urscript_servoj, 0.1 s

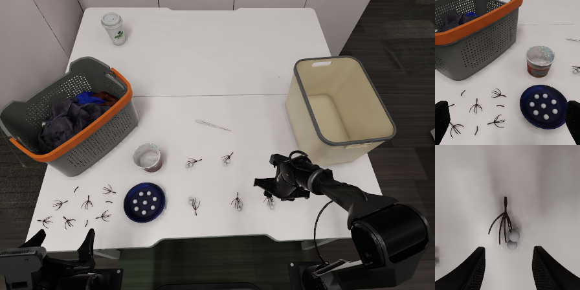R joints 18 95 -44 -2 44 35, 243 -225 69, 0 0 -100, -28 -96 0, 39. L joints 1 -1 -28 -2 63 3, 104 305 268, 88 0 -47, -1 -100 -2, 100. Camera -2 -2 866, 48 -5 -88, -3 -100 3
servoj([0.3216, 1.6654, -0.7698, -0.0410, 0.7622, 0.6154]) # right
rq_move(155) # right
servoj([0.0213, -0.0225, -0.4935, -0.0264, 1.0980, 0.0538]) # left
rq_move(0) # left

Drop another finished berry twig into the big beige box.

servoj([0.3497, 1.6951, -0.7262, -0.0507, 0.7014, 0.6152]) # right
rq_move(152) # right
